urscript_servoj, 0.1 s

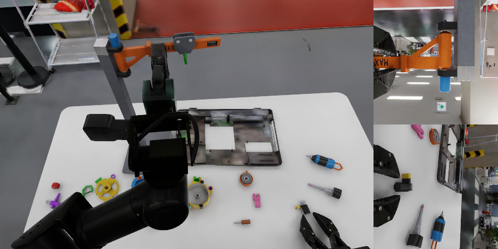R joints 36 -15 -13 -104 -15 -4 17, 361 -334 14, 92 16 -36, 17 -98 0, 31. L joints -47 17 -58 -116 72 -60 70, 583 75 485, 100 6 2, -2 -1 100, 20. Camera 144 -2 845, 56 5 -82, 1 -100 -5
servoj([0.6337, -0.2537, -0.2186, -1.8233, -0.2680, -0.0721, 0.3027]) # right
rq_move(173) # right
servoj([-0.8271, 0.3001, -1.0186, -2.0322, 1.2574, -1.0425, 1.2206]) # left
rq_move(201) # left

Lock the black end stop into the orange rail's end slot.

servoj([0.6103, -0.2874, -0.1866, -1.8014, -0.2862, -0.0784, 0.2711]) # right
rq_move(172) # right
rq_move(255) # left
